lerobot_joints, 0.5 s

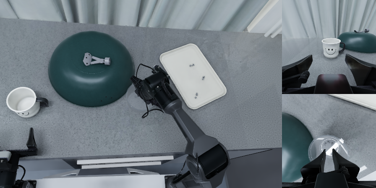R joints 27 94 -82 -7 70 73, 330 -150 72, 23 -2 -97, -68 -72 -15, 19. L joints 2 -2 3 -4 10 4, 184 300 69, 99 3 -12, 3 -100 -2, 100. Camera -4 4 847, 40 -17 -90, -4 -99 16
{"right_j1.pos": 27.3, "right_j2.pos": 94.0, "right_j3.pos": -81.7, "right_j4.pos": -7.3, "right_j5.pos": 69.6, "right_j6.pos": 73.4, "right_grip.pos": 19, "left_j1.pos": 1.8, "left_j2.pos": -2.4, "left_j3.pos": 2.8, "left_j4.pos": -3.7, "left_j5.pos": 10.1, "left_j6.pos": 4.0, "left_grip.pos": 100}

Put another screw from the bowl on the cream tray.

{"right_j1.pos": 27.4, "right_j2.pos": 97.9, "right_j3.pos": -80.4, "right_j4.pos": -8.2, "right_j5.pos": 69.4, "right_j6.pos": 73.7, "right_grip.pos": 19, "left_j1.pos": 1.8, "left_j2.pos": -2.4, "left_j3.pos": 2.8, "left_j4.pos": -3.7, "left_j5.pos": 10.1, "left_j6.pos": 4.0, "left_grip.pos": 100}
